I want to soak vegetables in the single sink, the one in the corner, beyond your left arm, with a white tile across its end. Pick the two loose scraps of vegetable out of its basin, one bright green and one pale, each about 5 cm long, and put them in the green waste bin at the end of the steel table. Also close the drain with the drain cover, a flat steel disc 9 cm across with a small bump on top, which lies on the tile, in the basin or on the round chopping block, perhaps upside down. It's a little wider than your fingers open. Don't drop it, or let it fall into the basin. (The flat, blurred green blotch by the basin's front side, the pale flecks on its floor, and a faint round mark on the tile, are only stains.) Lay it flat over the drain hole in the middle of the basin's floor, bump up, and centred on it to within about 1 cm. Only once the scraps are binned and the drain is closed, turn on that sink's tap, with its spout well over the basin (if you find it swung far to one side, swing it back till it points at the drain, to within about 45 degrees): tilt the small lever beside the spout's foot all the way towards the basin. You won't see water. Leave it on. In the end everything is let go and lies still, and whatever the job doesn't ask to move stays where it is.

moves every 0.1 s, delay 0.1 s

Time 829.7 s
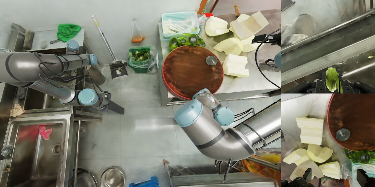C575 R645645352508587549401501515088 L322738388442582504468482407023

L558527594497516491490
L579539616496520489490
L567534595497517491490
L584545606496520490490
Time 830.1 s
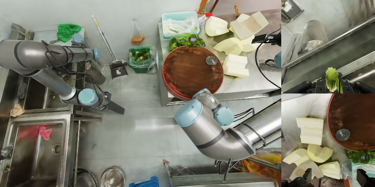C575 R645645352508587549401501515088 L334744408448585509456482412023

L564536577497515492490
L587550592496519490490
L568540569497514492490
L596558585495520490490
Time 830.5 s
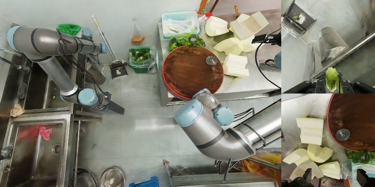C575 R645645352508587549401501515088 L352753430456589513442484420023

L576547565496515493490
L605567578495521490490
L583553558496516493490
L612575567495521490490
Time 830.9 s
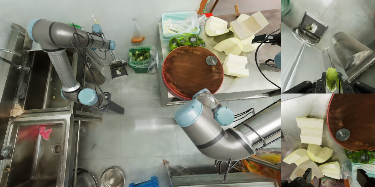C575 R645645352508587549401501515088 L372766448465592516430485431023

L588559549497516492490
L616581554495521490490
L590564539496517492490
L616585539495522490490
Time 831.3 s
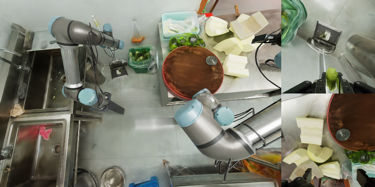C575 R645645352508587549401501515088 L396782462474595517419489443023

L589567527496517493490
L613587525496521491490
L586568516497516493490
L606586511496520491490
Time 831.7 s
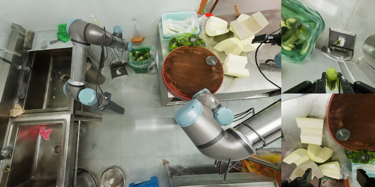C575 R645645352508587549401501515088 L421799470484597517410493458024

L580566506497515493490
L596581500496518492490
L604591492495520492490
L584575491496516493490
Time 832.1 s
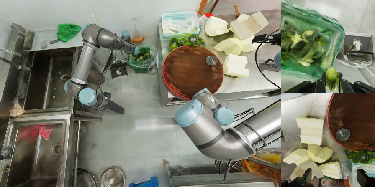C575 R645645352508587549401501515088 L443817472493598516404497472024

L585579484496517493490
L578574480496516493490
L570568479496515494490
L555555481497512495490
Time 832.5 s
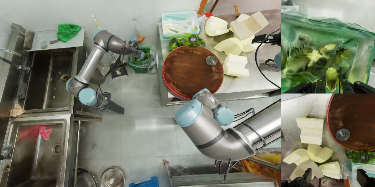C575 R645645352508587549401501515088 L465836469500599513401502486024

L536538486498508496490
L521524491499505498490
L511513496
L505507498
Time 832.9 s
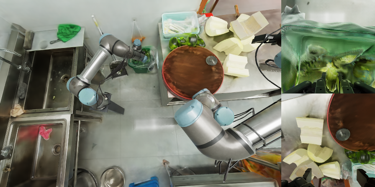C575 R645645352508587549401501515088 L475846465505599511400505494024

L502504499
L500503500
L500503500
hold
